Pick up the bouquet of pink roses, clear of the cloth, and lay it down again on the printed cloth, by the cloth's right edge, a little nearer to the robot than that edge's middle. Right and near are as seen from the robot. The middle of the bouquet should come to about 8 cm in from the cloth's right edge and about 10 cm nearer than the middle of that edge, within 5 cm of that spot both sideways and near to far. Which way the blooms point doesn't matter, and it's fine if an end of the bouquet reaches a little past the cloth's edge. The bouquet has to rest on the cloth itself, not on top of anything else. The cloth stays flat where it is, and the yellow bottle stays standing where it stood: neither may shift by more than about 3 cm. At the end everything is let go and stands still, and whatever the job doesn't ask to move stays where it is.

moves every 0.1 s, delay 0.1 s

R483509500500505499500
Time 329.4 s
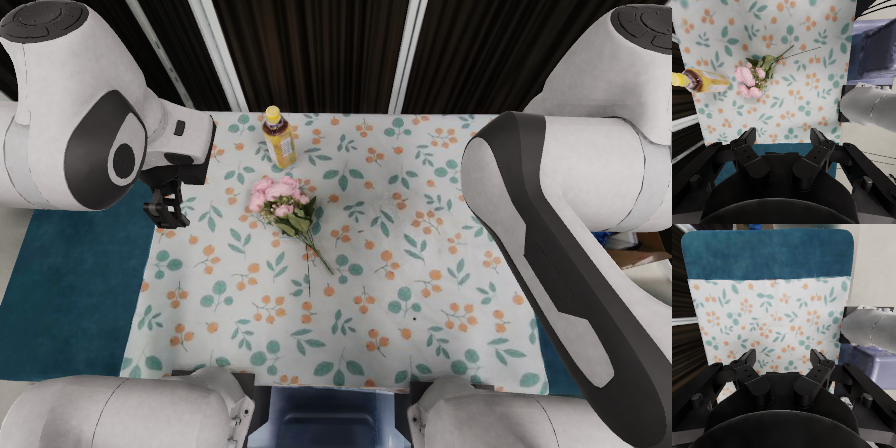C569 R562638309500600501497501400085e557556189 L439641313500600498495498400085e432554198

R466517501500511498500
R447528501499516497492
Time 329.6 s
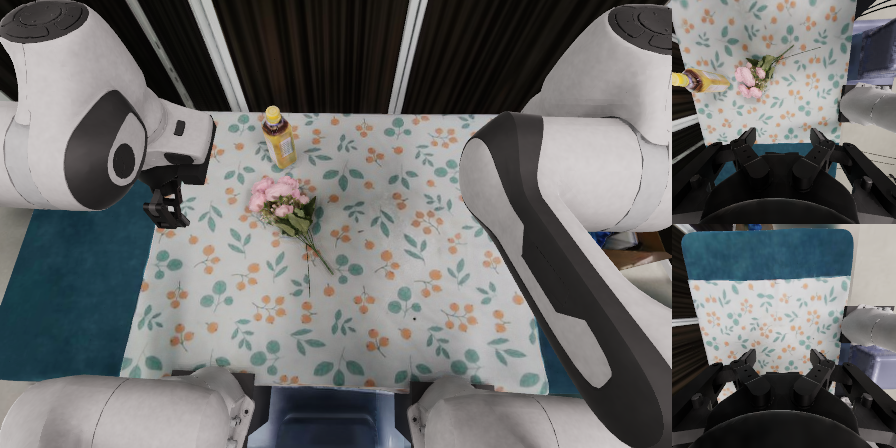C569 R562637309501600501496501400085e557556189 L439641313500600498495498400085e432554198

R435537500498519497492
R431542500497521497488
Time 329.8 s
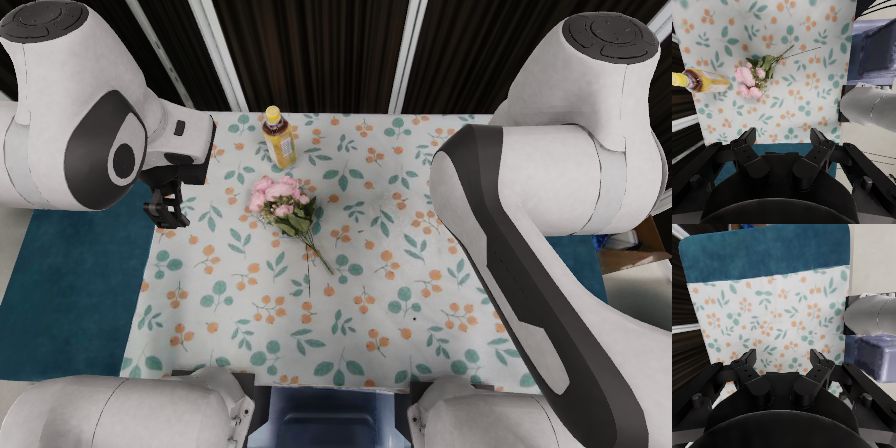C569 R553640310504600502486502401081e555556190 L439641313500600498495498400085e432554198

R432543500497522497495
R433543501496522498492
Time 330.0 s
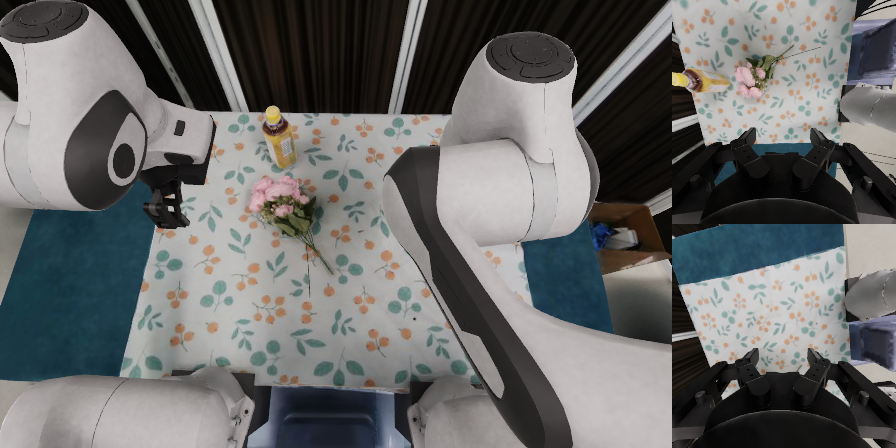C569 R543645309506600501476503403075e554554192 L439641313500600498495498400085e432554198

R434543502496522499500
R434543503495522499492
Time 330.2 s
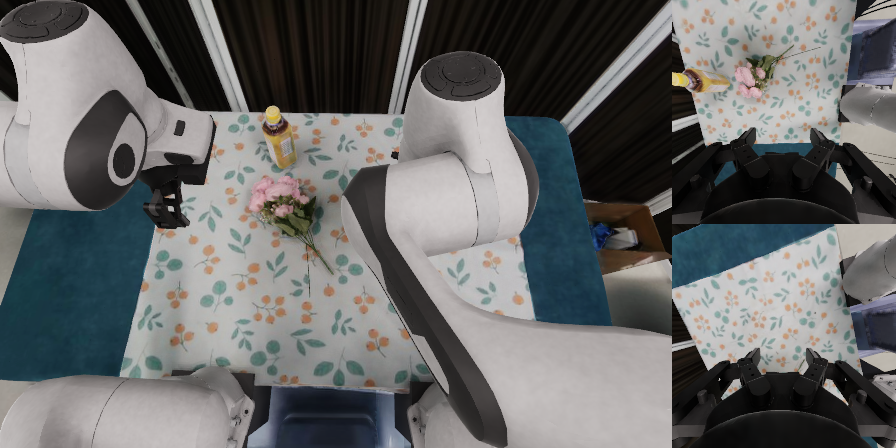C569 R533651309509600500465503406071e552553197 L439641313500600498495498400085e432554198

R433543504495522499495
R432545505494523500491
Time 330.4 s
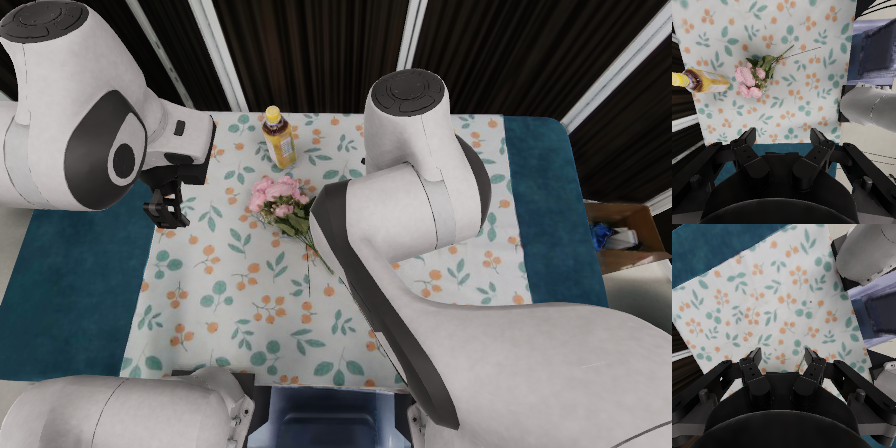C569 R524657309511599499456504411067e550551203 L439641313500600498495498400085e432554198

R433548505494523500500
R437552506494523500492
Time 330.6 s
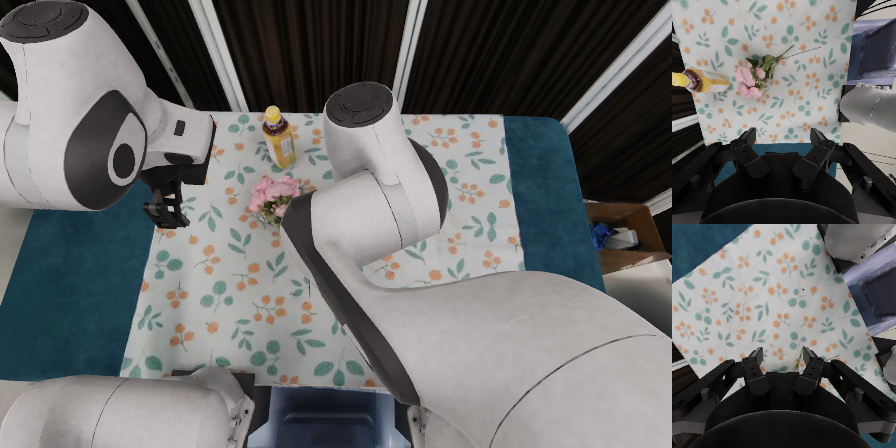C569 R514663308512599497446504416062e548549211 L439641313500600498495498400085e432554198

R443555508493523499500
R453556509493521499493
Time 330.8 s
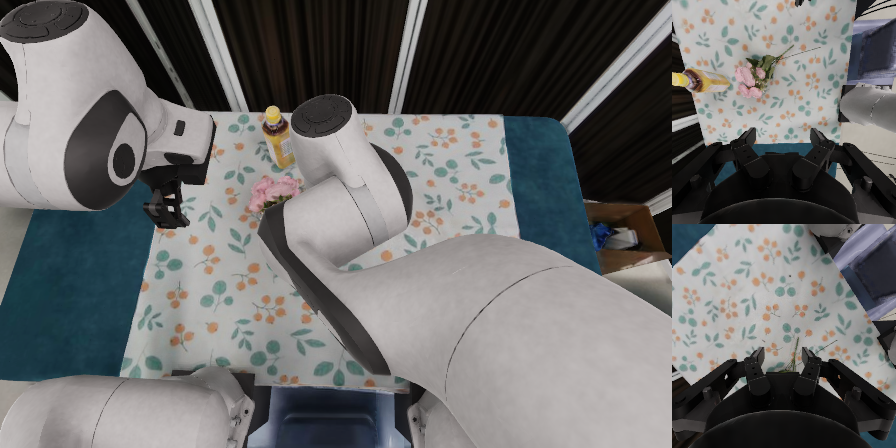C569 R504670308512599495437503423058e547548221 L439641313500600498495498400085e432554198

R459557509493520500500
R470552508494515501492
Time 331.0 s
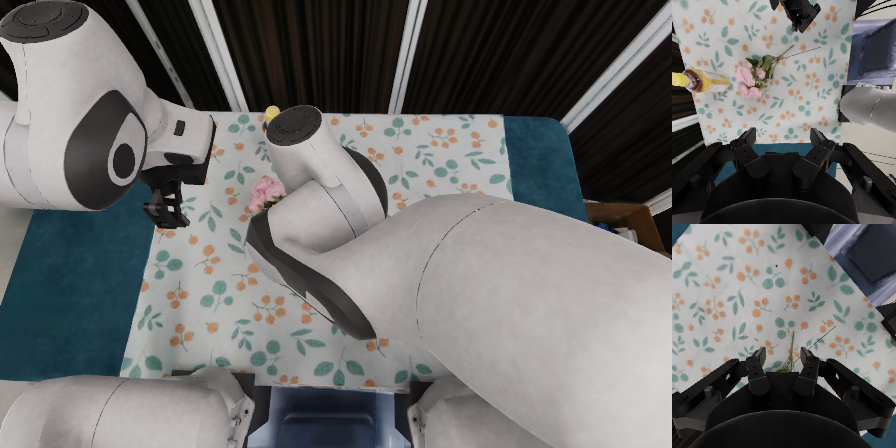C569 R497677308512599492429503430054e546548233 L439641313500600498495498400085e432554198

R478546506495511501495
R486537505496506501500
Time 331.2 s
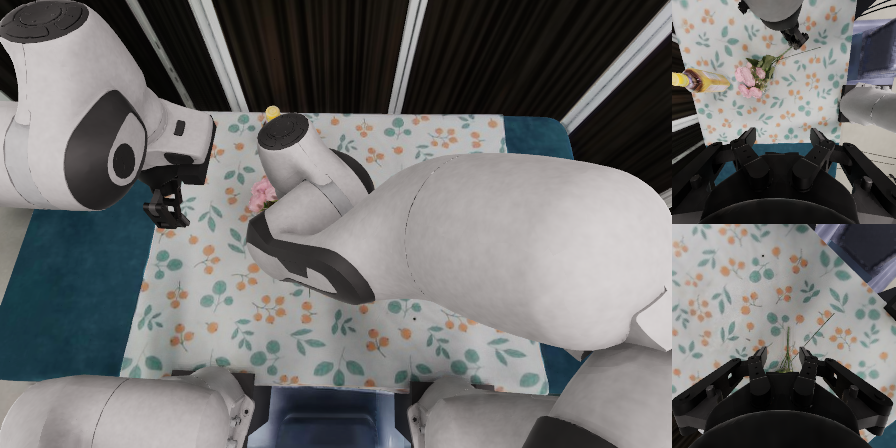C569 R494683309512599489425502434052e546550242 L439641313500600498495498400085e432554198

R492529504498504501500
R497518505
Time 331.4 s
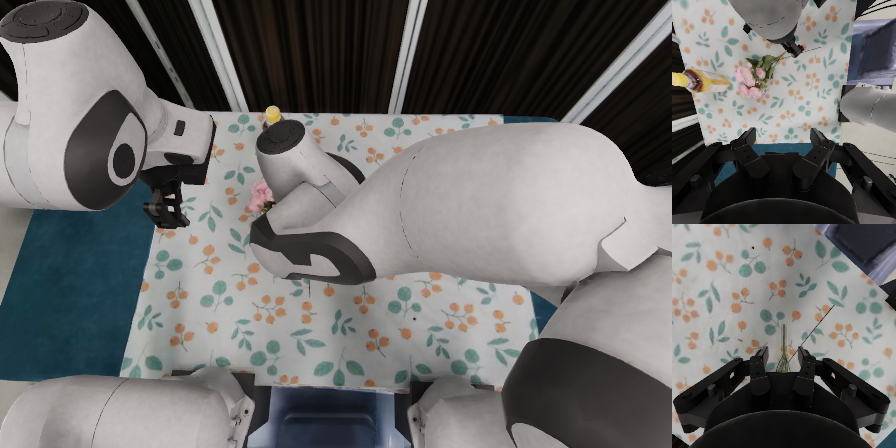C569 R491689309511599487422500437048e546552251 L439641313500600498495498400085e432554198

R500510504
R500505504
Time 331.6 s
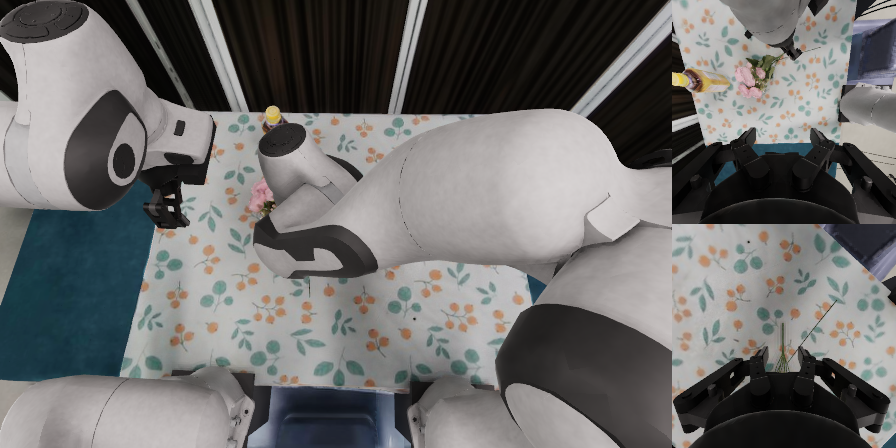C569 R490692309509599486421499438048e547553255 L439641313500600498495498400085e432554198

R500503503
R500503503
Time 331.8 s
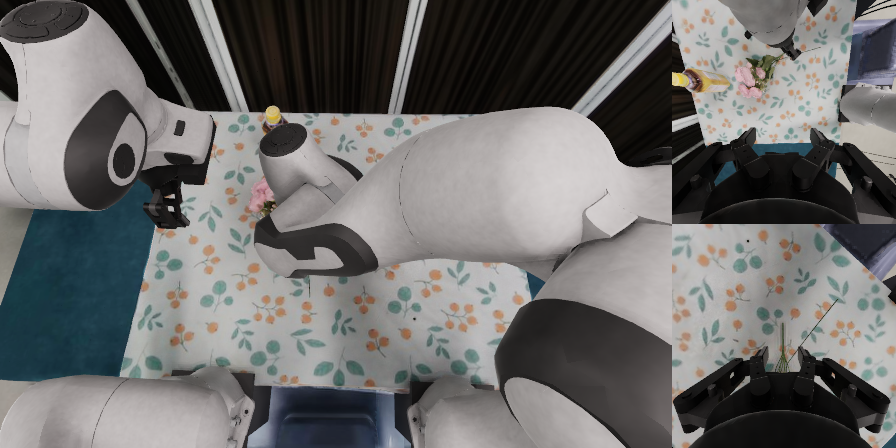C569 R490693309509599486421498438048e547553255 L439641313500600498495498400085e432554198

R501504502
R501504502
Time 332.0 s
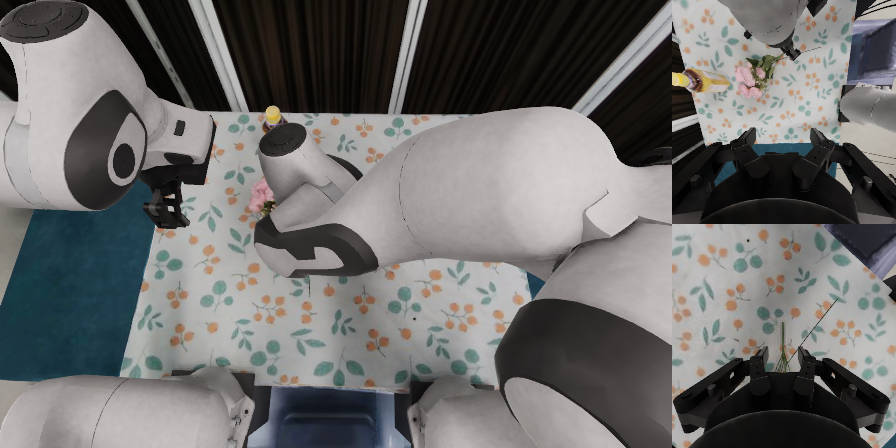C569 R490693310509599486421499439048e547553255 L439641313500600498495498400085e432554198

R500504501
R499503501
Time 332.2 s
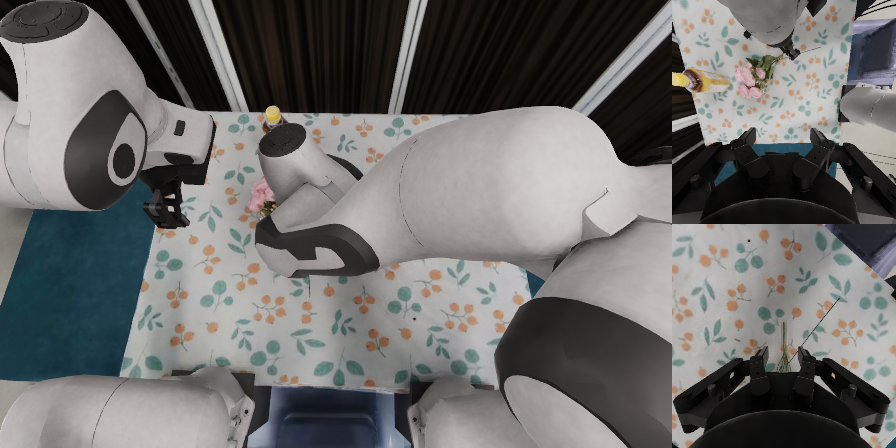C569 R491693310510599486421500439048e547553256 L439641313500600498495498400085e432554198

R498502500
hold
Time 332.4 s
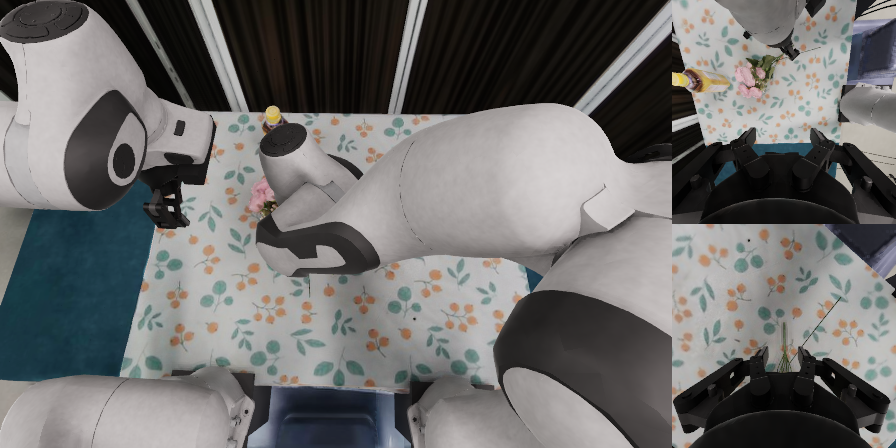C569 R491693310510599486421499439048e547554256 L439641313500600498495498400085e432554198

hold
hold
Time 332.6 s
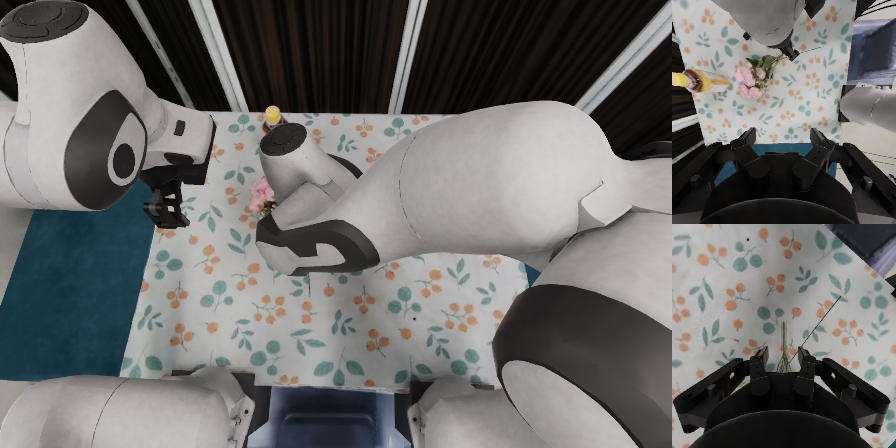C569 R490694310510598486421499439048e547554257 L439641313500600498495498400085e432554198

hold
hold
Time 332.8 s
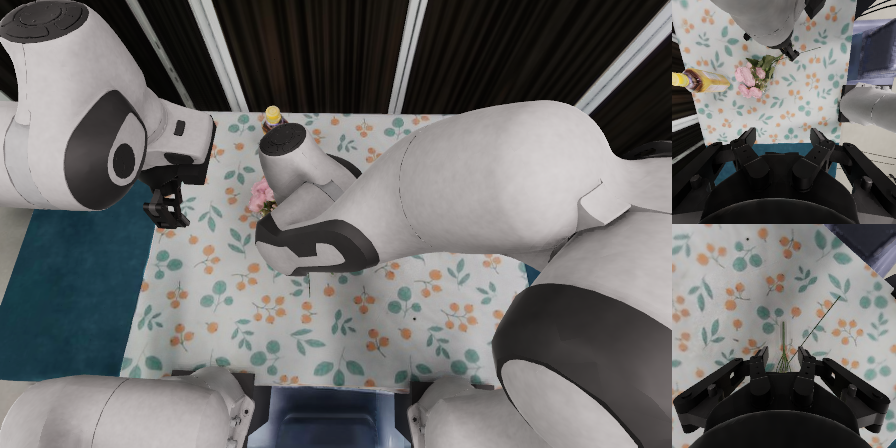C569 R490694310510598486421499439048e547554257 L439641313500600498495498400085e432554198

hold
hold
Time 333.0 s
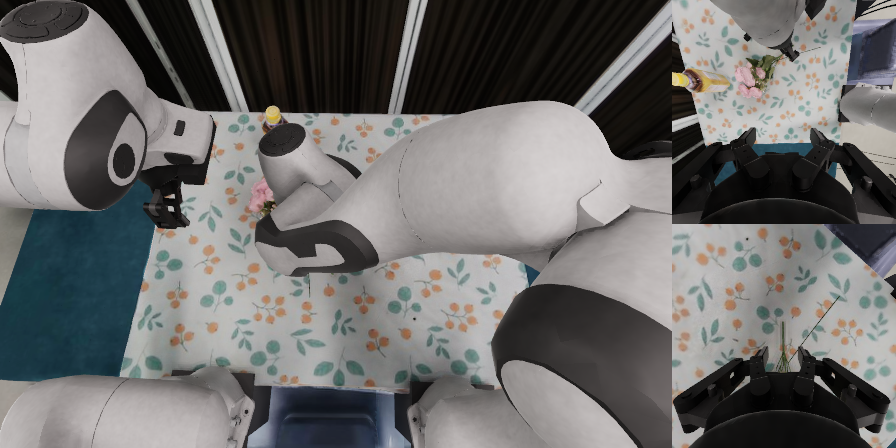C569 R490694310510598486421499439048e547554257 L439641313500600498495498400085e432554198

hold
R501513500500499499500
R501525500
R499533498
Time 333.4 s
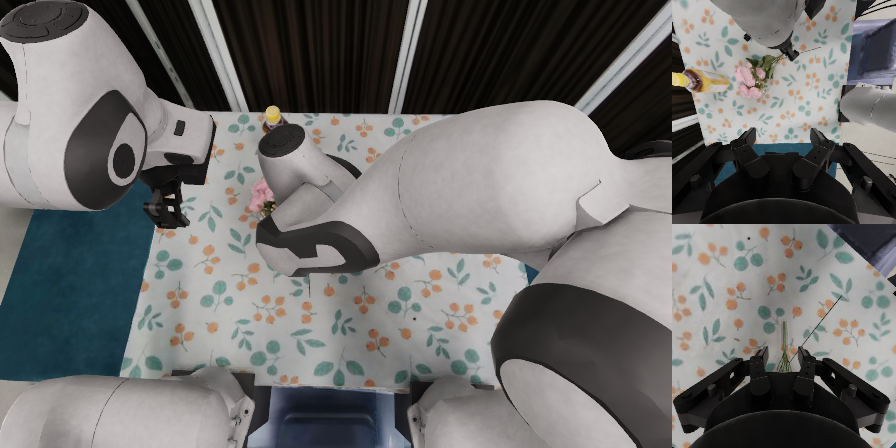C569 R491694311511599487421500438048e547554258 L439641313500600498495498400085e432554198

R498530496
R497528496
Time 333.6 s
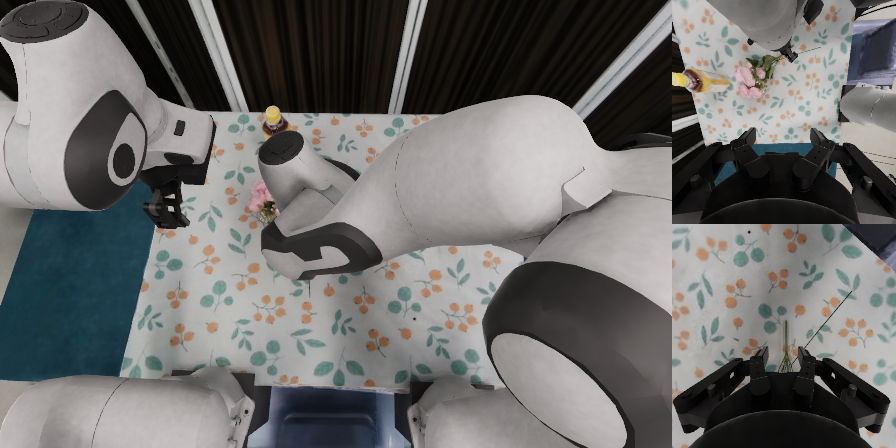C569 R491697311512599488422502438048e547555260 L439641313500600498495498400085e432554198

R498523498
R498519501499499501500
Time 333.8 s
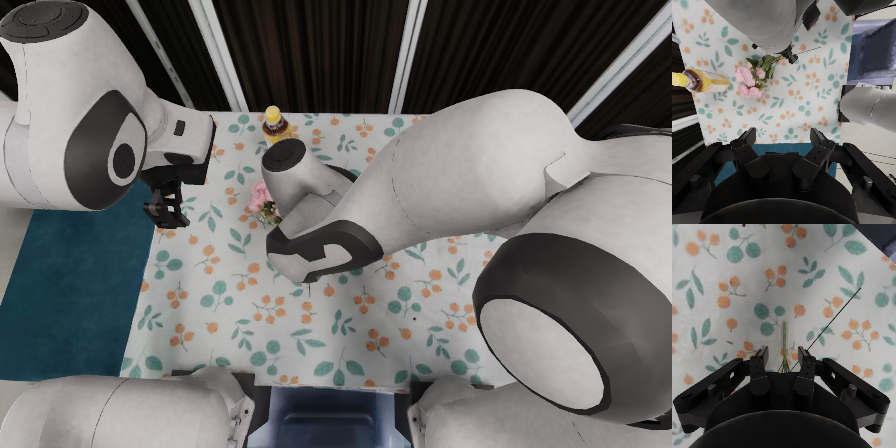C569 R491703310511598486421500438048e546558265 L439641313500600498495498400085e432554198

R497515501
R497513501e492507508
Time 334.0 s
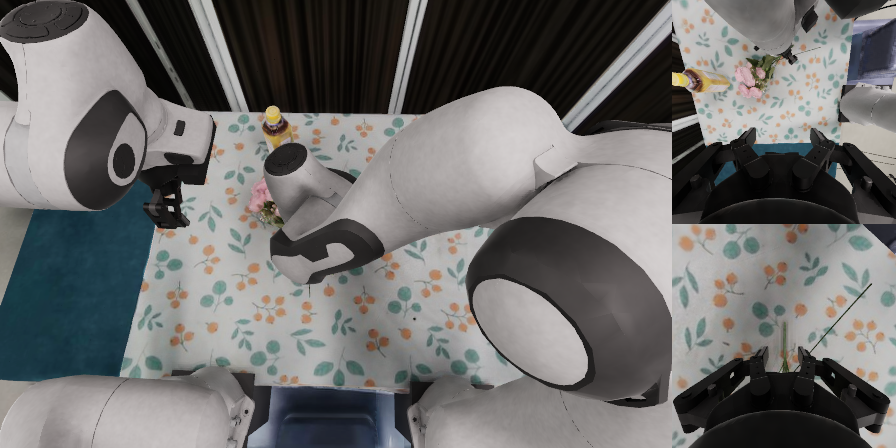C569 R491706310511598486422500438048e546559267 L439641313500600498495498400085e432554198

R497512501e490506506
R497511501
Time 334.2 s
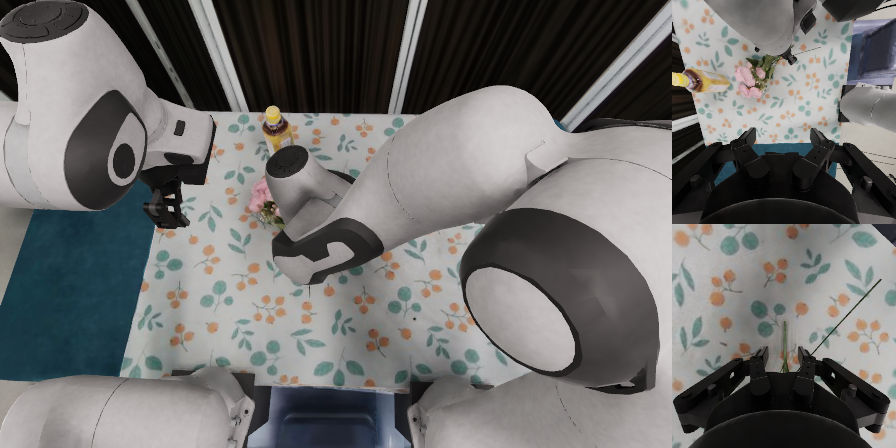C569 R491708310511598486422500438048e545560268 L439641313500600498495498400085e432554198

R496510500
R496509500
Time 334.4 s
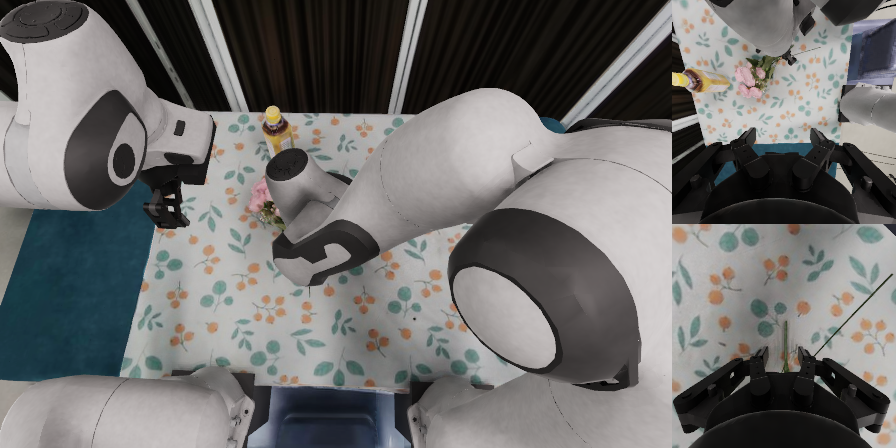C569 R491709310511598487422501437048e544561269 L439641313500600498495498400085e432554198

R497507500
R497505501
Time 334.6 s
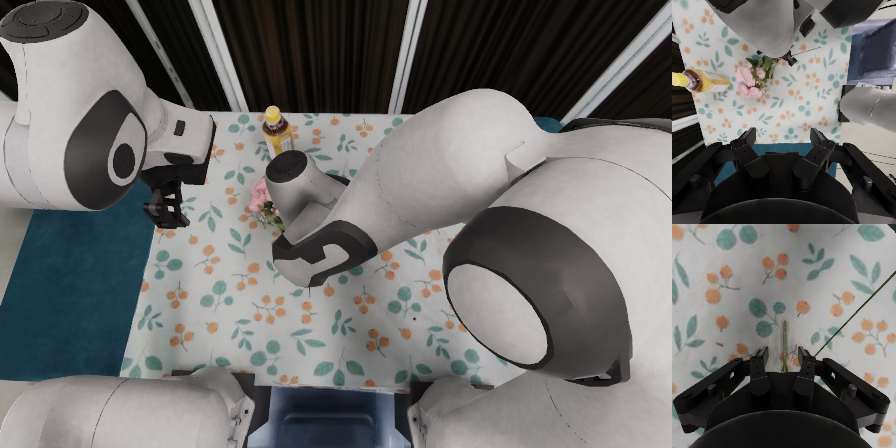C569 R491710310511598486422500437048e543561269 L439641313500600498495498400085e432554198

R497503501
R497502501
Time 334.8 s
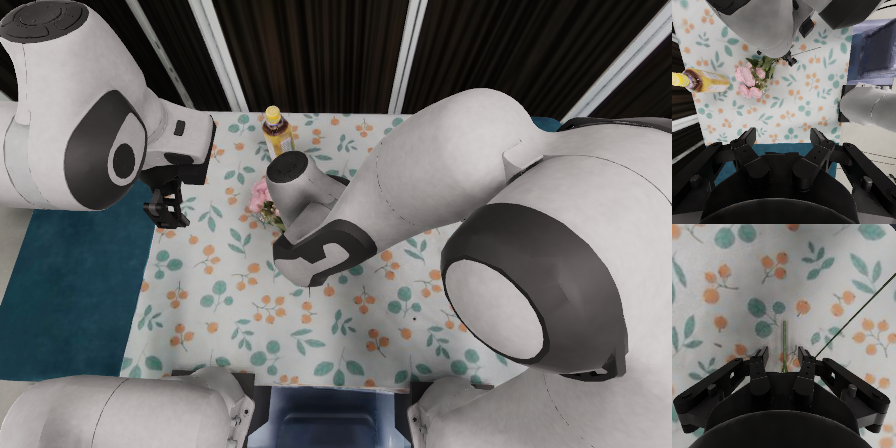C569 R491711310511598486422500437048e543562270 L439641313500600498495498400085e432554198

R497501501
R498501501
R498501501
hold
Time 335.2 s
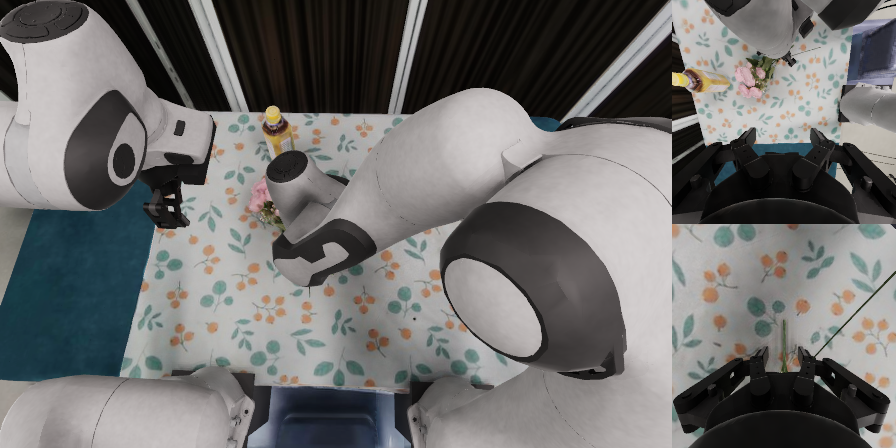C569 R490711310511598486422500437048e543562270 L439641313500600498495498400085e432554198

hold
hold
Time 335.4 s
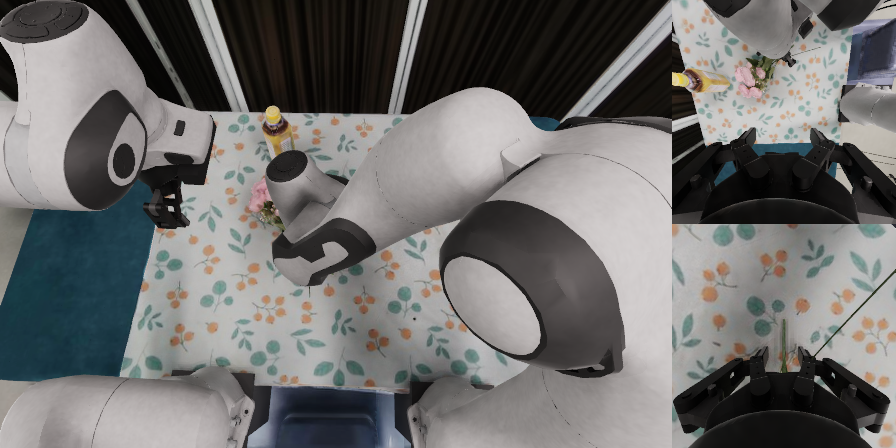C569 R490711310511598486422500437048e543562270 L439641313500600498495498400085e432554198

hold
hold
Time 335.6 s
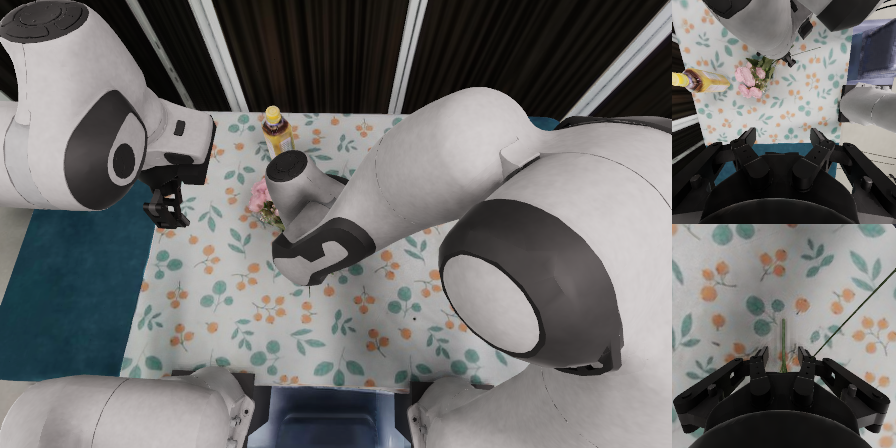C569 R490711310511598486422499438048e543562271 L439641313500600498495498400085e432554198

hold
R500500500500500500460
R500500500500500500460
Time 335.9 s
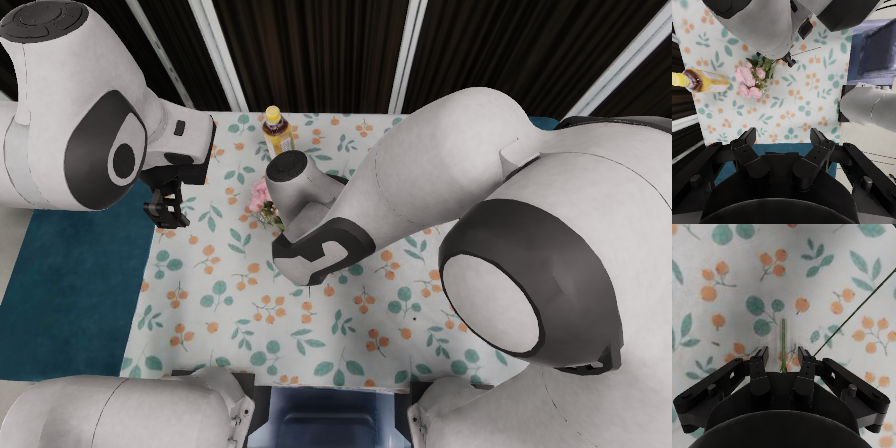C569 R490711310511598486422499438047e543562271 L439641313500600498495498400085e432554198

R500500500500500500460
R500500500500500500469
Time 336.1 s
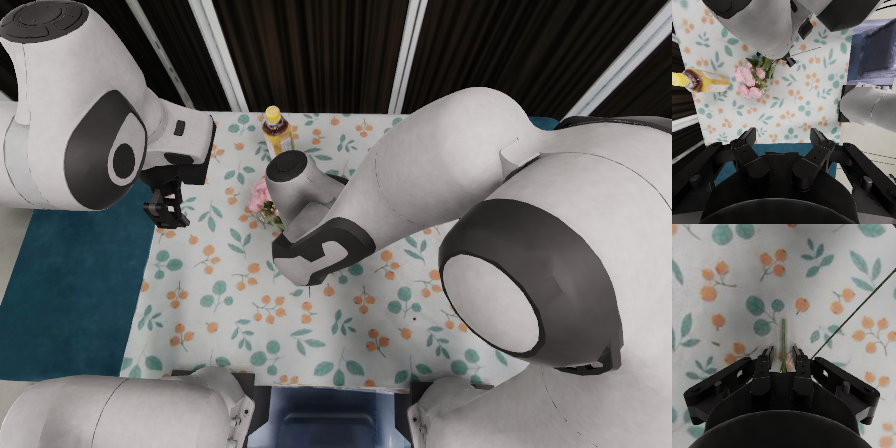C569 R490711310511598486422499438024e543562271 L439641313500600498495498400085e432554198

R500500500500500500483
R501500500500500500493
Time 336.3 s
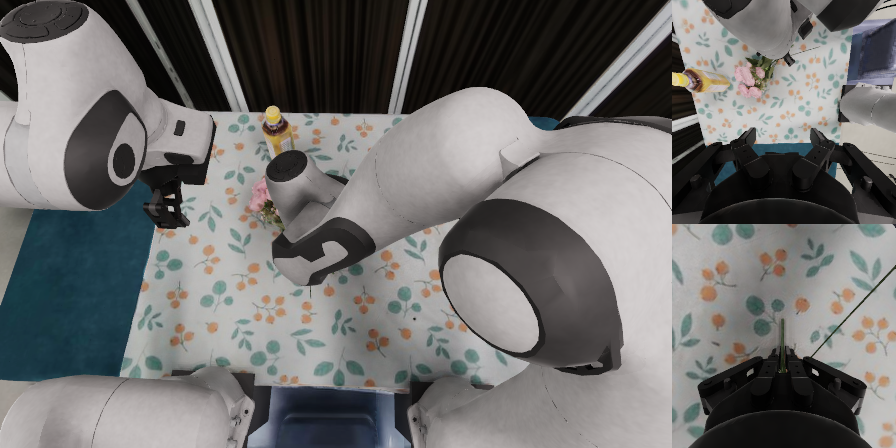C569 R490711310510598486422499438007e543562271 L439641313500600498495498400085e432554198

R501500500500500500494
R501500500500500500494
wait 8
R501483499
R502467499
R513448496
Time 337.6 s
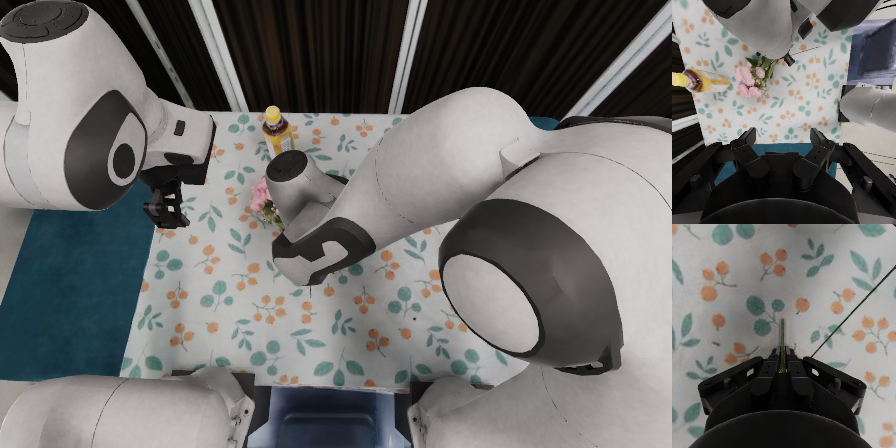C569 R490711310510598486422499438007e543562270 L439641313500600498495498400085e432554198

R526432493
R527442492
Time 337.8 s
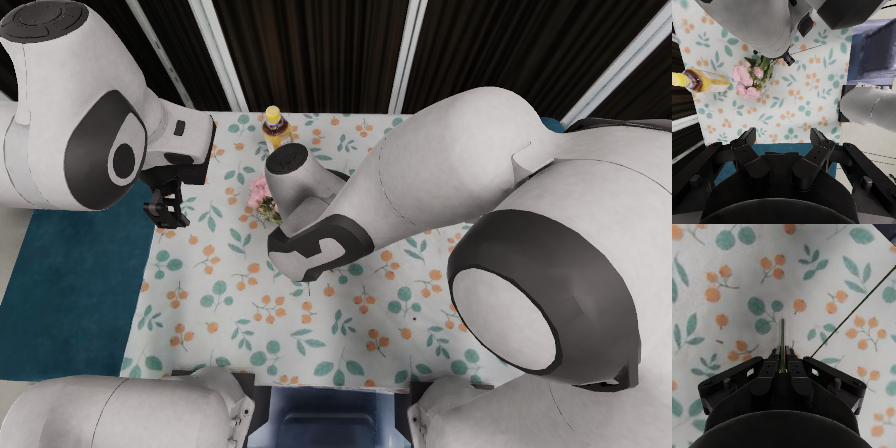C569 R490706310509598484422497438007e544559266 L439641313500600498495498400085e432554198

R525460490502499498494
R518479488
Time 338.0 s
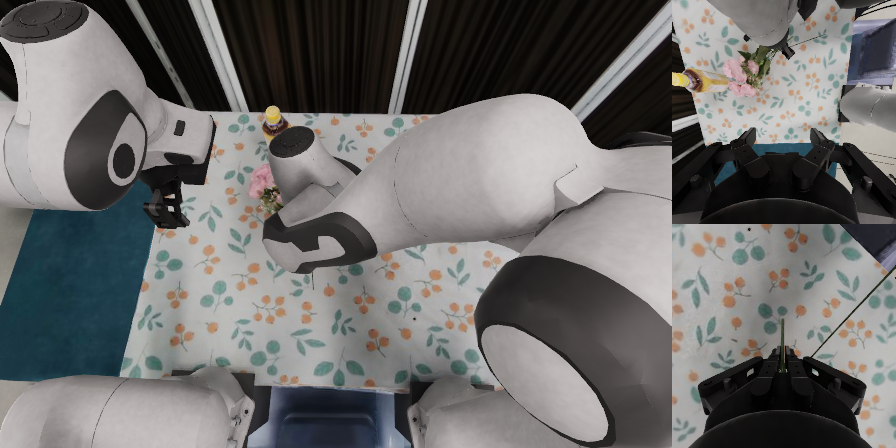C569 R493697312509599485422498438007e546555259 L439641313500600498495498400085e432554198

R510492486
R506497488
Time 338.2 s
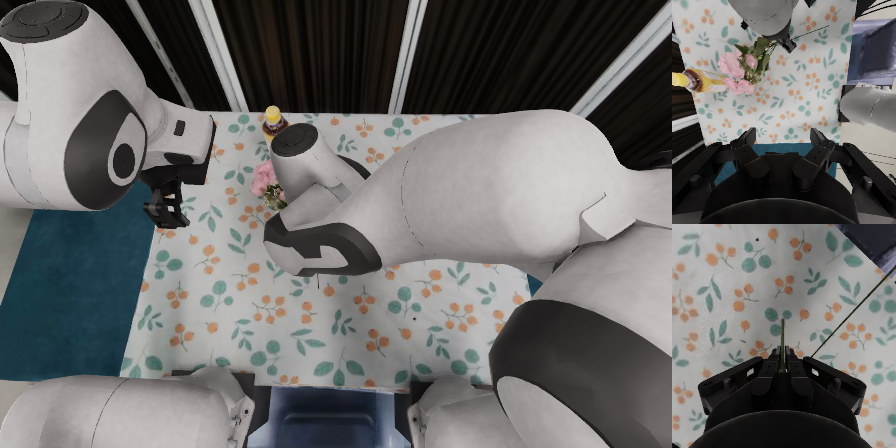C569 R495694311510599487422500437007e546553254 L439641313500600498495498400085e432554198

R505497490
R504496494
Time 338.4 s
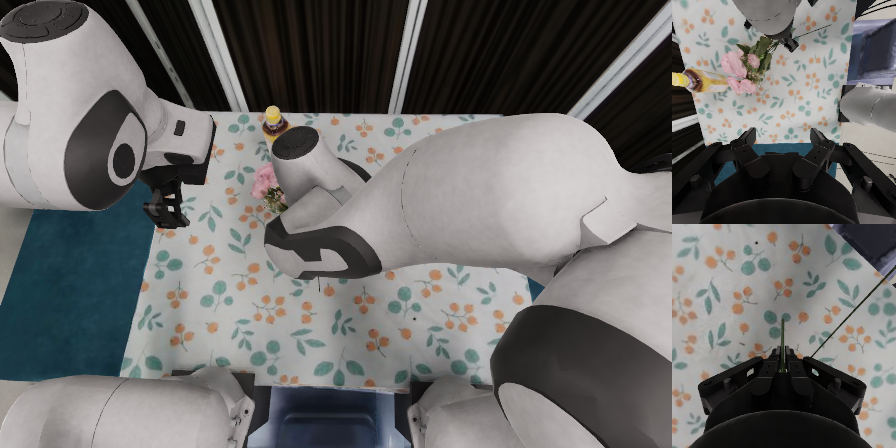C569 R495695310510599486422499437007e546553254 L439641313500600498495498400085e432554198

R504495497
R503495499
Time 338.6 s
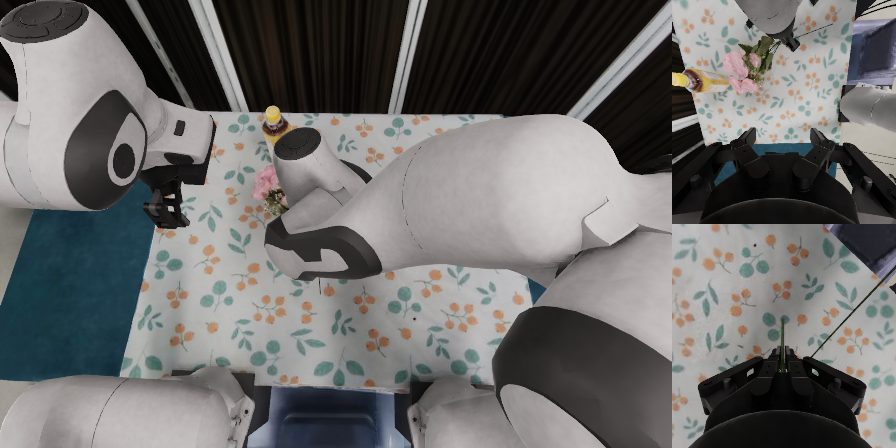C569 R496695309510598485422498437007e547553253 L439641313500600498495498400085e432554198

R502496499
R501497499
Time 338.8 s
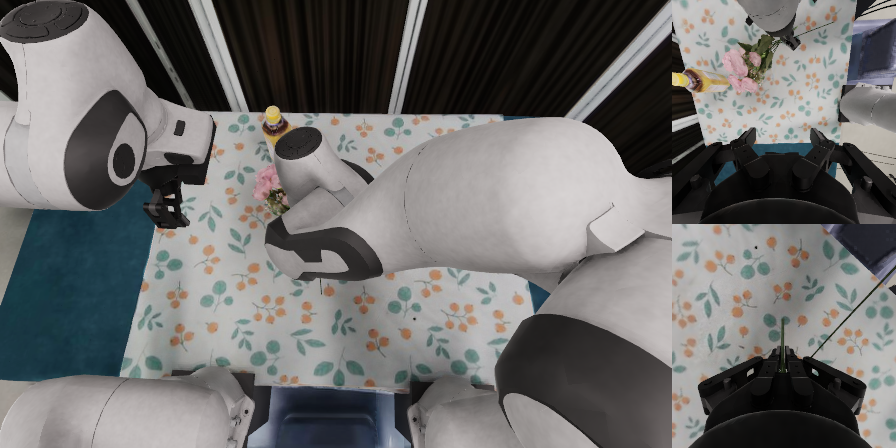C569 R496694308510598485422499437007e547552252 L439641313500600498495498400085e432554198

hold
hold
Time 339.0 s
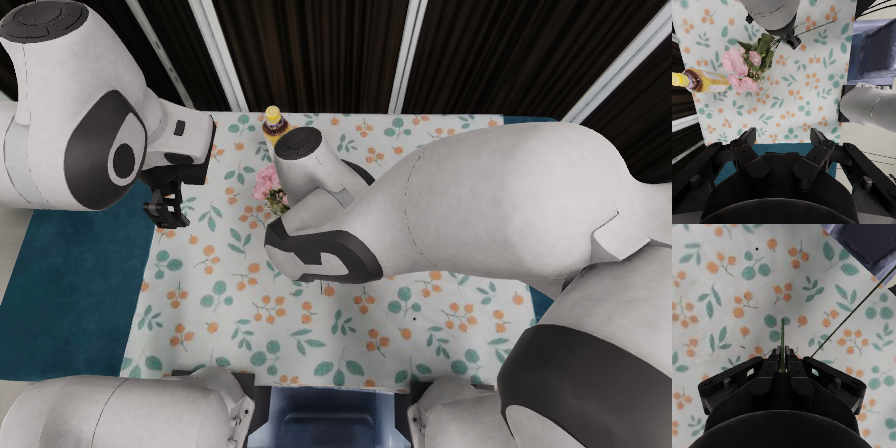C569 R496693308510598486422499437007e547552252 L439641313500600498495498400085e432554198

hold
R499502501
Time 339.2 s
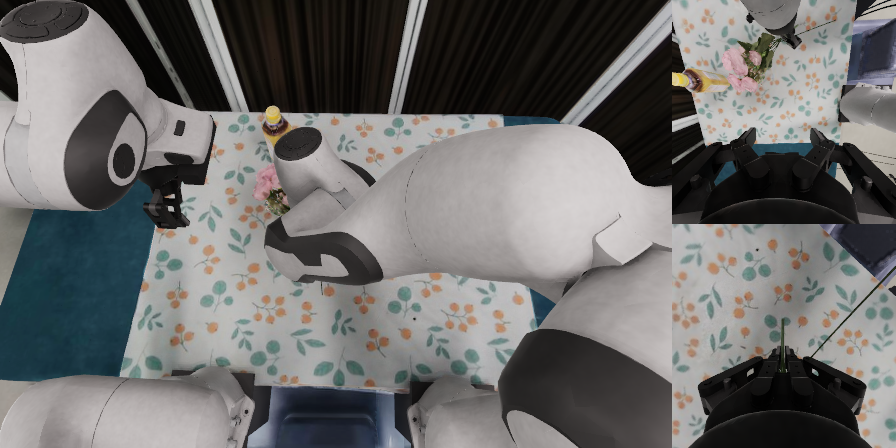C569 R496693308511598486422499437007e547552251 L439641313500600498495498400085e432554198

R499502501
R499502501
R499502501
R499502501
R499502501
R513502497500501500494
R527501494500502500494
R547501489500503500494
R562498486501504500494
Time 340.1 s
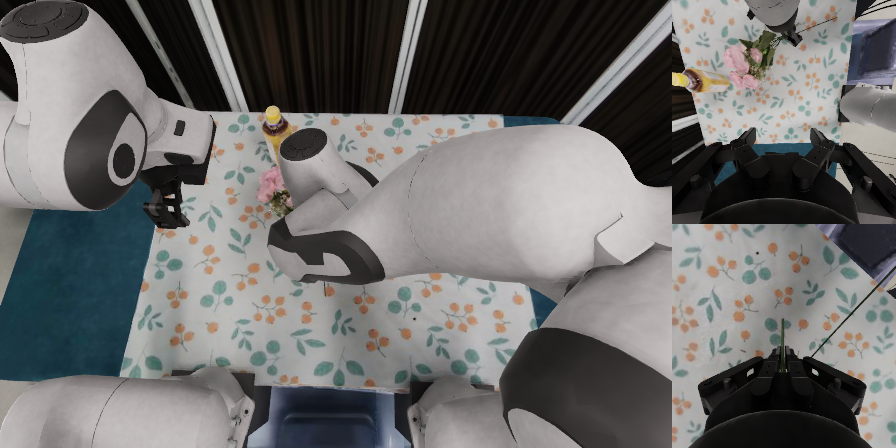C569 R500694307510598484422498438007e547552250 L439641313500600498495498400085e432554198

R572496484503505499494
R577494483504505499494
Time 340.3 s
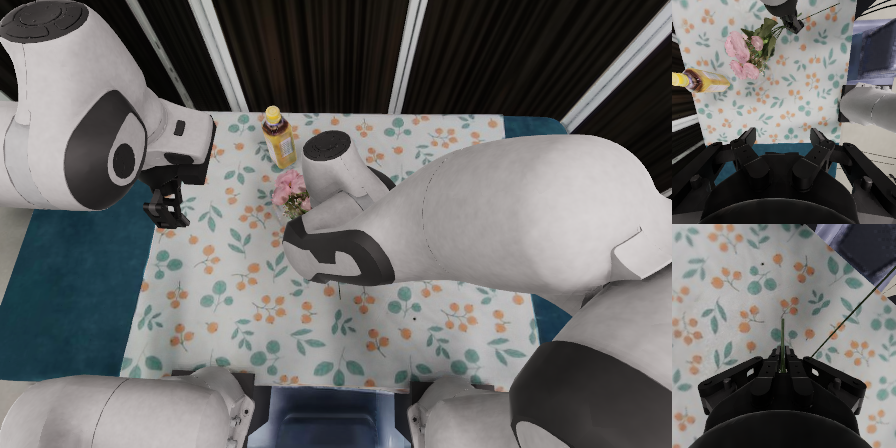C569 R508695305509598481420496440007e548550247 L439641313500600498495498400085e432554198

R577493482505504499494
R576493481505504499494
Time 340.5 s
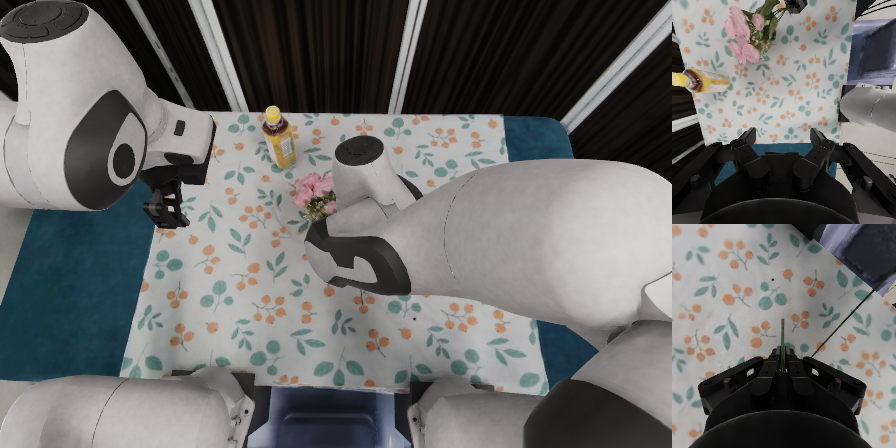C569 R519695302509598481419496442007e549549241 L439641313500600498495498400085e432554198

R574493482505504499494
R573494482504505499494
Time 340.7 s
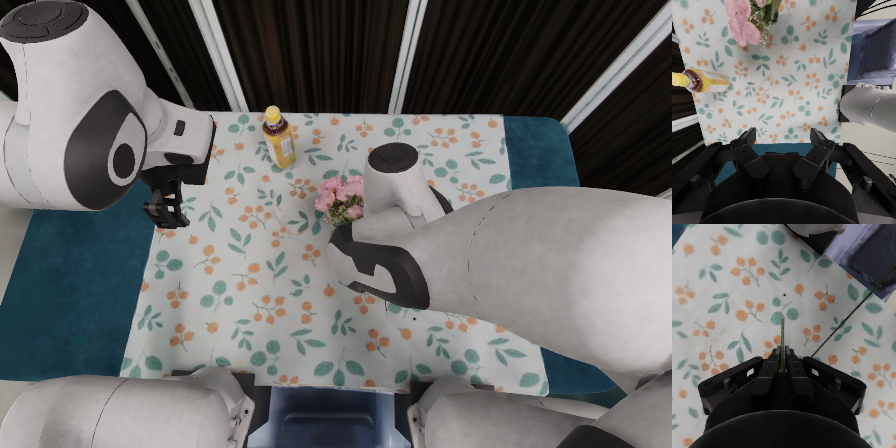C569 R531695299509598481418497444007e550548234 L439641313500600498495498400085e432554198

R572494483504505499494
R572495483504505499494
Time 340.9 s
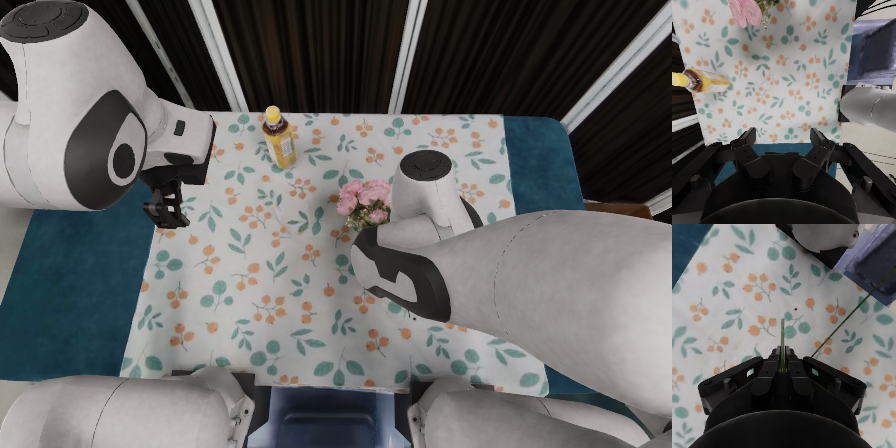C569 R541694296509598481416497446007e551547229 L439641313500600498495498400085e432554198

R572495483504504499494
R574496483504504499494
